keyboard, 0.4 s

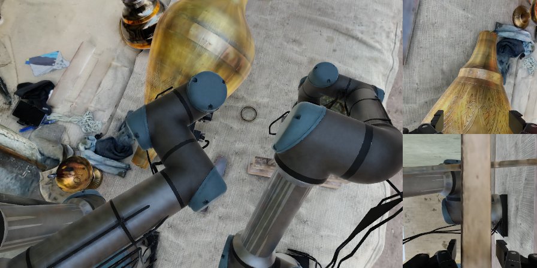R 278 903 169, -19 0 -98, 0 100 0, 57. L -100 758 310, -29 93 24, -92 -34 20, 87. Camera 1030, -5 95 31, 100 5 0

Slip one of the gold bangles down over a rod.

R> d14 r4 w62 i2 z10
